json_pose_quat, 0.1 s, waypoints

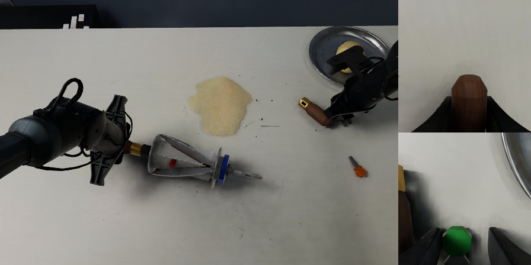R 477 -296 13, 21 12 -97, 49 -87 0, 41. L 381 177 36, 32 -6 -94, 91 -24 33, 28. Camera 66 22 640, 49 -1 -87, -1 -100 0
{"right": {"position": [0.477, -0.296, 0.013], "rotation": [0.032, -0.961, -0.249, -0.119], "gripper": 0.041}, "left": {"position": [0.381, 0.177, 0.036], "rotation": [0.124, 0.780, 0.603, 0.112], "gripper": 0.028}}

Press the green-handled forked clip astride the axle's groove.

{"right": {"position": [0.475, -0.296, 0.011], "rotation": [0.030, -0.960, -0.252, -0.118], "gripper": 0.000}, "left": {"position": [0.382, 0.176, 0.036], "rotation": [0.120, 0.780, 0.604, 0.109], "gripper": 0.000}}
